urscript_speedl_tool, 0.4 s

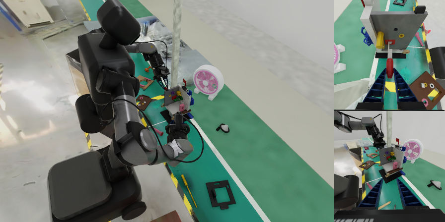R 70 885 760, 0 33 94, 100 -3 1, 40. L 6 949 1121, 38 72 -59, -84 0 -54, 20. Camera 1081, 1 73 69, 100 -1 0

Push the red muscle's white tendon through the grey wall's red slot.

speedl(in_tool([0.000, 0.000, 0.000, 0.00, 0.00, 0.00]), a=5) # right
rq_move(154) # right
speedl(in_tool([0.022, 0.002, 0.022, -0.01, -0.03, 0.01]), a=5) # left
rq_move(255) # left
